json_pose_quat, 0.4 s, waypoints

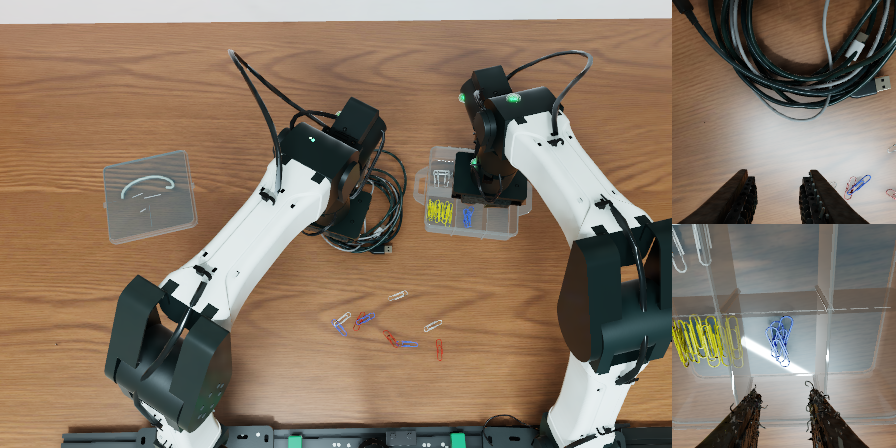R 371 -162 77, -2 -1 -100, -14 -99 1, 17. L 316 65 128, 8 -1 -100, -32 -95 -1, 17. Camera 41 30 897, 34 3 -94, 1 -100 -3
{"right": {"position": [0.371, -0.162, 0.077], "rotation": [0.003, 0.997, -0.070, -0.011], "gripper": 0.017}, "left": {"position": [0.316, 0.065, 0.128], "rotation": [0.001, -0.986, 0.162, -0.039], "gripper": 0.017}}

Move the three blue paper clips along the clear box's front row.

{"right": {"position": [0.376, -0.156, 0.075], "rotation": [0.002, 0.998, -0.068, -0.011], "gripper": 0.018}, "left": {"position": [0.298, 0.106, 0.124], "rotation": [-0.001, -0.977, 0.211, -0.018], "gripper": 0.018}}
